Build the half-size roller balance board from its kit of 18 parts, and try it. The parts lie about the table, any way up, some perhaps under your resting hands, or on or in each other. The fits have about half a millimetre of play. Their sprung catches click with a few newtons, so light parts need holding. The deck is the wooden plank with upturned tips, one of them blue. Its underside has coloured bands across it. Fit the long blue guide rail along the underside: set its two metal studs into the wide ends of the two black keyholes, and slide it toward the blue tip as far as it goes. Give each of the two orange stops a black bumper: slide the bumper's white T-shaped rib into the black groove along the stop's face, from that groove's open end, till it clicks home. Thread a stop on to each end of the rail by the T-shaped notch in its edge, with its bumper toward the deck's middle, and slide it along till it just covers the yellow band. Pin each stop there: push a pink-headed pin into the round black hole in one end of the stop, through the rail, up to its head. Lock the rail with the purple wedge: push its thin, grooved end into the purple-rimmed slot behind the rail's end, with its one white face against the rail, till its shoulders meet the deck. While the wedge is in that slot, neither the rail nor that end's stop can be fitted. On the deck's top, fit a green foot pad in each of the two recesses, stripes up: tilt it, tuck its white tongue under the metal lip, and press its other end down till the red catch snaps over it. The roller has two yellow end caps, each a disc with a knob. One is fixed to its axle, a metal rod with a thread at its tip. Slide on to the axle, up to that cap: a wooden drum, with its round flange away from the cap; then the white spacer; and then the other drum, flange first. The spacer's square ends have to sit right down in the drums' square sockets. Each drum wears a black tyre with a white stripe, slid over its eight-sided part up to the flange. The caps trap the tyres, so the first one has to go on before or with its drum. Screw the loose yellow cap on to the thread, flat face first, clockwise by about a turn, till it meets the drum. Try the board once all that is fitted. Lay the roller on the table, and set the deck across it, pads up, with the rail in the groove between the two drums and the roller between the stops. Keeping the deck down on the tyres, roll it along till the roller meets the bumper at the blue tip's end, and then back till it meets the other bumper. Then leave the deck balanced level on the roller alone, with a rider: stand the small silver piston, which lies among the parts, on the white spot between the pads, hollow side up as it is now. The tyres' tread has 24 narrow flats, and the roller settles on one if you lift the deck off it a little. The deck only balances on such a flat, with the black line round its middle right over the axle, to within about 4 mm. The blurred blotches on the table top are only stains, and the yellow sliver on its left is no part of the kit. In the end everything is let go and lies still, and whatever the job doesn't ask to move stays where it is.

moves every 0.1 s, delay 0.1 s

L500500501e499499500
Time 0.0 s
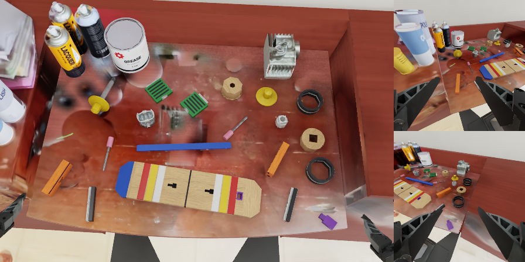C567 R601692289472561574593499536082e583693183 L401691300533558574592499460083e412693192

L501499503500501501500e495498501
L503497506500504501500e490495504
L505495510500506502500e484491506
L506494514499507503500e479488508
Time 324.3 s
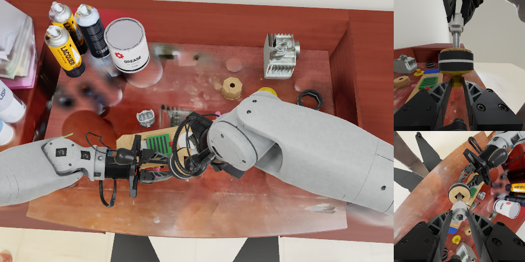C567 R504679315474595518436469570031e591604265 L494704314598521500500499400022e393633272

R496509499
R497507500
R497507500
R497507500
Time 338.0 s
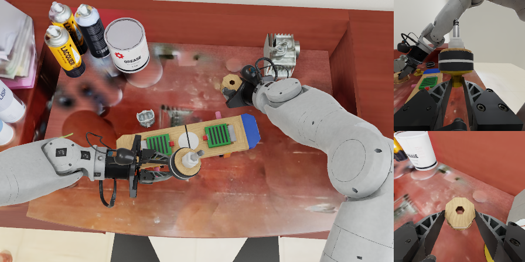C567 R527725383455569557580503559056e573625289 L494704314598521500500499400022e393633272

R484427449503478515490e544468465
R478417434506474517490e548470456
R473413418507469518490e548477450
R474415407509467516490e544485448
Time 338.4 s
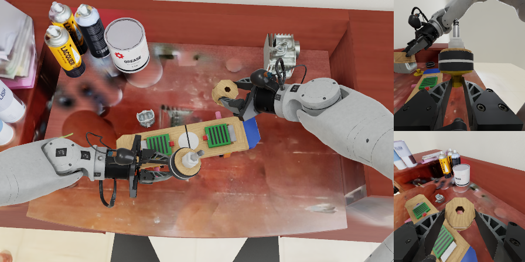C567 R516691354420550534546513588056e591613271 L494704314598521500500499400022e393633272

R478424404511468514490e539492449
R484439410511471511490e532499456
R491458429509477507490e523503467
R495475457506486504490e514504480
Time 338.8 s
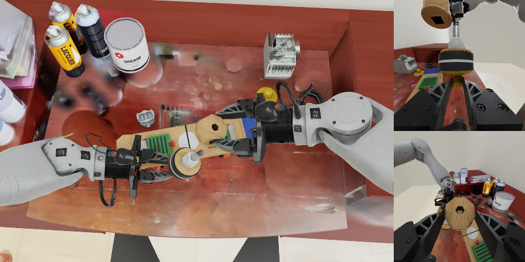C567 R508668321406535506508505600056e603610256 L494704314598521500500499400022e393633272

R498490484503495502490e506502491
R500497497
hold
hold
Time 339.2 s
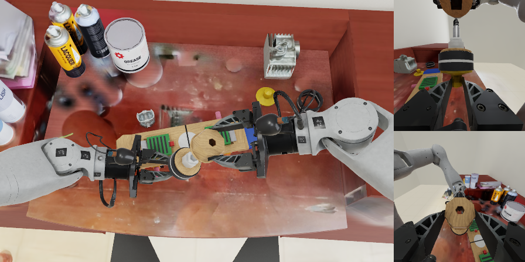C567 R507663314405532499499501600056e606611251 L494704314598521500500499400022e393633272

hold
R501506500e501502501
R500515500e501506505
R500518500e501507506
R500510500e501504503
R500503500
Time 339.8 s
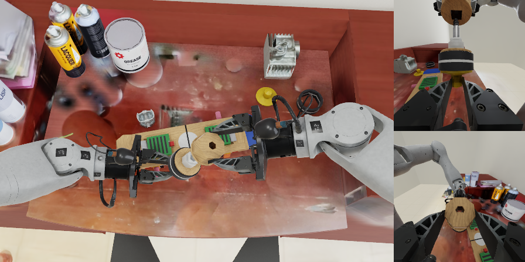C567 R507668314405532499499501600056e606612253 L494704314598521500500499400022e393633272

hold
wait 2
R499501501
R499502501
R499503500
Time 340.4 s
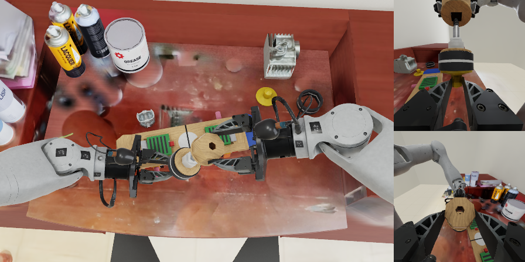C567 R507669314405532499499501600056e606613253 L494704314598521500500499400022e393633272

R499503500500500501490
R498504500
R498504500
R498504500
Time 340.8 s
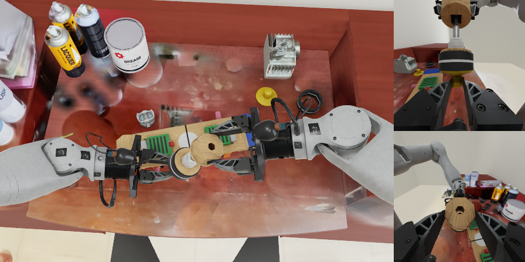C567 R507670314405531499499501600056e606614254 L494704314598521500500499400022e393633272

R497504500
R497504500
R498503499
R498503499
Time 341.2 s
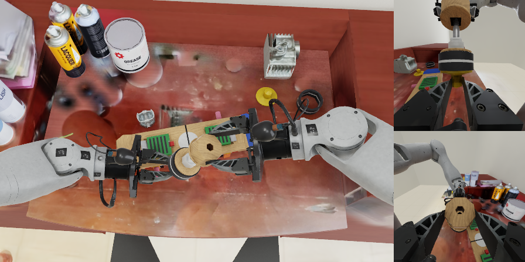C567 R506671314405531499499501600056e606614255 L494704314598521500500499400022e393633272

R498503500
R498504500
R499503500
R499503500
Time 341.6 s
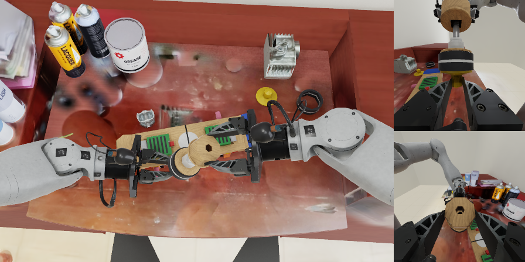C567 R506672314405531499499501600056e605614255 L494704314598521500500499400022e393633272

R498503500
R498503500
R498503499
R498503499
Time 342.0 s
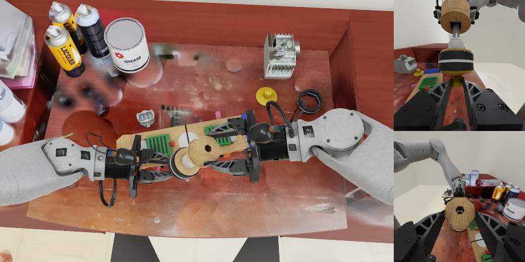C567 R505673314405531499500501600056e605614256 L494704314598521500500499400022e393633272

R498503499
R499502500
hold
hold
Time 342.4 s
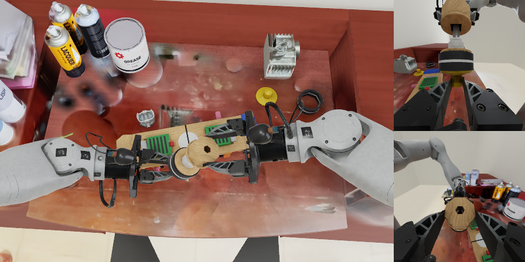C567 R505674314405531499499501600056e605614257 L494704314598521500500499400022e393633272

hold
R498503500
R497506500
R497507500
R497506500
R497505500
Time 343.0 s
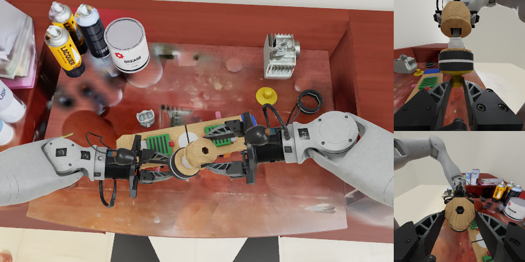C567 R504676314405531499499501600056e604614258 L494704314598521500500499400022e393633272

R498503500
R498503500
R498504500
R498504500
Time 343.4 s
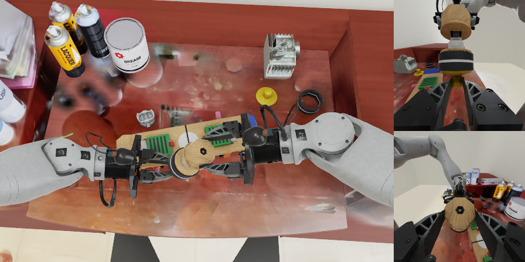C567 R503678314405531499499501600056e604615259 L494704314598521500500499400022e393633272

R498503500
R499503500
R499503500
R499503500
